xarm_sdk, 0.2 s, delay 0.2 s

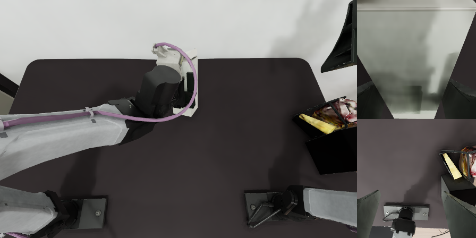R 274 -349 303, 44 2 -90, 1 -100 -2, 87. L 347 -32 107, 78 -45 -43, -35 -89 29, 68. Camera 55 4 557, 39 -3 -92, -3 -100 2
right.set_servo_cartesian([274.5, -348.7, 302.9, -178.4, -25.9, -0.4])
right.set_gripper_position(850)
left.set_servo_cartesian([346.9, -32.3, 107.3, 145.8, -59.0, 8.6])
left.set_gripper_position(662)

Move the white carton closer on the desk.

right.set_servo_cartesian([274.5, -348.7, 303.0, -178.4, -26.0, -0.4])
left.set_servo_cartesian([385.4, -0.8, 133.8, 147.5, -82.6, -9.9])
left.set_gripper_position(613)
